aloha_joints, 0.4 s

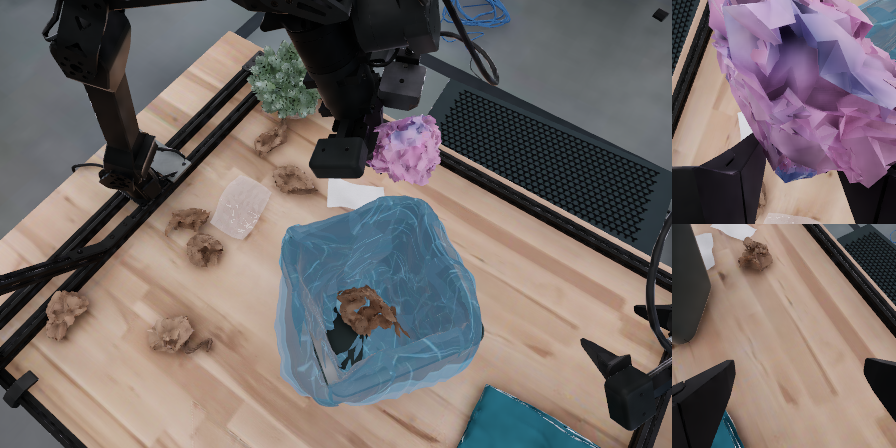R joints -49 47 46 -48 -16 -17, 153 -271 194, 30 60 -74, 89 -45 0, 79. L joints 26 106 120 -82 4 3, 160 83 266, 10 -34 -94, -93 -35 3, 36. Camera -110 -60 710, 33 25 -91, 57 -82 -1
[0.456, 1.852, 2.101, -1.437, 0.061, 0.061, 0.45, -0.853, 0.823, 0.798, -0.839, -0.278, -0.297, 0.99]

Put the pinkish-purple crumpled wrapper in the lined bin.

[0.316, 1.814, 2.162, -1.448, 0.046, 0.028, 0.42, -0.853, 0.823, 0.798, -0.839, -0.278, -0.297, 1.00]
